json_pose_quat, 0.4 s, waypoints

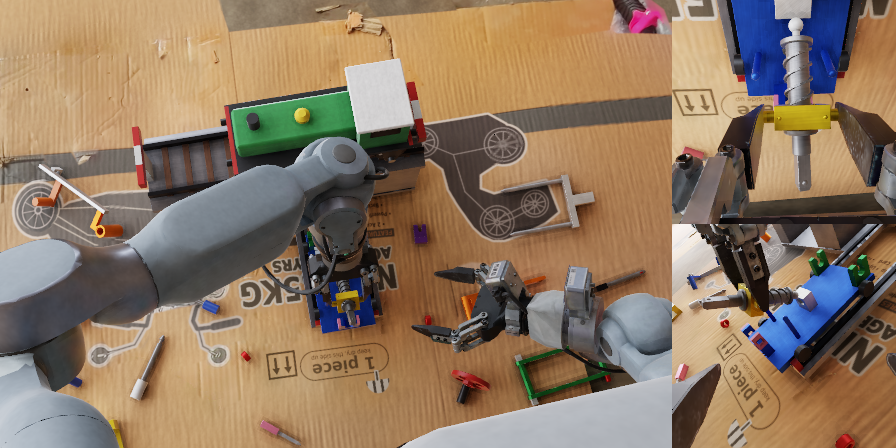R 276 -102 94, 40 82 -42, 72 -56 -41, 101. L 302 5 95, -29 0 -96, -5 -100 1, 46. Camera 110 65 1206, 26 -6 -96, -22 -98 0
{"right": {"position": [0.276, -0.102, 0.094], "rotation": [0.384, -0.798, -0.266, -0.380], "gripper": 0.101}, "left": {"position": [0.302, 0.005, 0.095], "rotation": [0.003, 0.989, -0.023, -0.149], "gripper": 0.046}}

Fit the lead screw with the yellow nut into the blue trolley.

{"right": {"rotation": [0.384, -0.798, -0.266, -0.381]}, "left": {"position": [0.299, 0.006, 0.085], "rotation": [0.000, 0.988, -0.023, -0.153], "gripper": 0.000}}
